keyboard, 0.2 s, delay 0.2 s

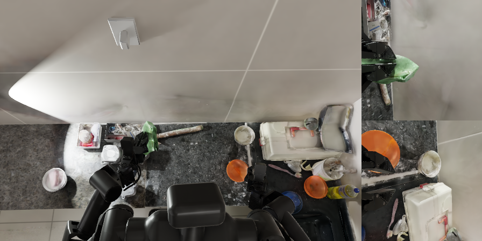R 368 1270 232, 26 75 61, 96 -16 -21, 35. L -184 1160 377, 17 54 82, 99 -12 -12, 9. Camera 1434, -1 93 36, 100 1 0

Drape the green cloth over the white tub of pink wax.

L> a55 r1 s7 q4 j3 x9
